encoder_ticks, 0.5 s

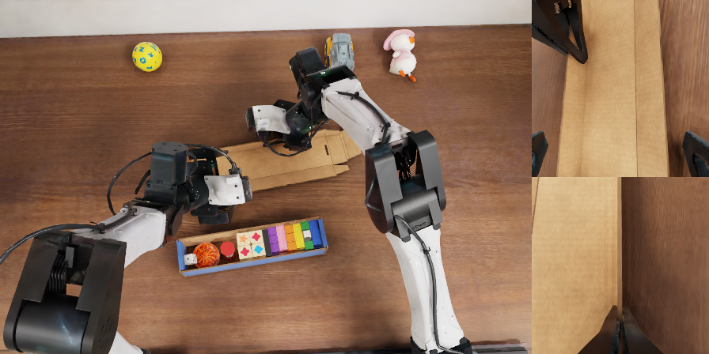R joints 19 146 119 -55 -35 -79, 457 9 17, -8 60 -80, 99 16 2, 3. L joints -13 100 39 13 25 70, 367 95 47, 50 -55 -67, -84 -14 -52, 100. Camera 33 30 896, 37 -1 -93, -3 -100 0
2267,3709,3403,1427,1646,1153,3,1901,3190,2497,2198,2335,2845,100

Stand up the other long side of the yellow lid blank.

2268,3730,3388,1425,1686,1157,0,1901,3207,2497,2206,2335,2845,99
